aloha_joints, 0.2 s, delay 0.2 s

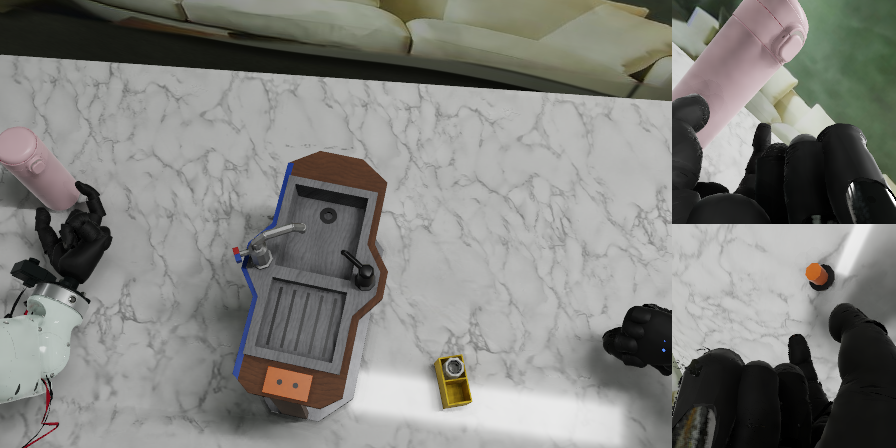R joints -8 -20 -36 -64 -90 -18 -58, 401 -458 75, -10 -11 -99, -50 -85 15, 35, tips 11 -127 190, 9 -169 188, -10 -138 116, 11 -132 107, 20 -121 92. L joints 18 -51 69 -65 123 44 -57, 544 431 104, 72 69 -7, 69 -72 -2, 53, tips -16 123 196, -11 187 200, -10 135 108, 3 134 100, 19 124 93. Camera 168 -31 1122, 34 3 -94, 8 -100 0
[0.316, -0.894, 1.199, -1.134, 2.149, 0.770, -0.995, 0.54, -0.016, 0.123, 0.196, -0.011, 0.187, 0.200, -0.010, 0.135, 0.108, 0.003, 0.134, 0.100, 0.019, 0.124, 0.093, -0.143, -0.345, -0.637, -1.111, -1.579, -0.307, -1.016, 0.38, 0.011, -0.127, 0.190, 0.009, -0.169, 0.188, -0.010, -0.138, 0.116, 0.011, -0.132, 0.107, 0.020, -0.121, 0.092]

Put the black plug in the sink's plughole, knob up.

[0.420, -0.940, 1.167, -0.982, 2.117, 0.799, -1.003, 0.57, -0.016, 0.123, 0.196, -0.011, 0.187, 0.200, -0.010, 0.135, 0.108, 0.003, 0.134, 0.100, 0.019, 0.124, 0.092, -0.143, -0.345, -0.637, -1.111, -1.579, -0.307, -1.016, 0.38, 0.011, -0.126, 0.190, 0.009, -0.169, 0.188, -0.010, -0.138, 0.116, 0.010, -0.132, 0.107, 0.020, -0.121, 0.092]
